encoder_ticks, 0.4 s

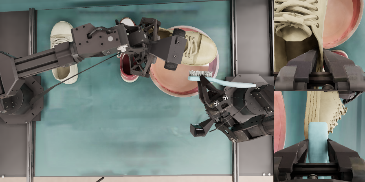R joints 38 -8 65 -88 94 52, 60 -214 214, 82 57 6, -10 5 99, 31. L joints 15 21 -28 -4 70 30, 142 -67 242, 5 -44 -90, -97 20 -15, 3. Camera 4 -9 854, 3 0 -100, 0 -100 0
2486,1962,2792,1049,3120,2637,31,2221,2291,1733,2007,2845,2388,3

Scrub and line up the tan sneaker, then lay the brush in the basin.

2409,1928,2822,979,3082,2634,0,2219,2292,1736,2005,2843,2389,0
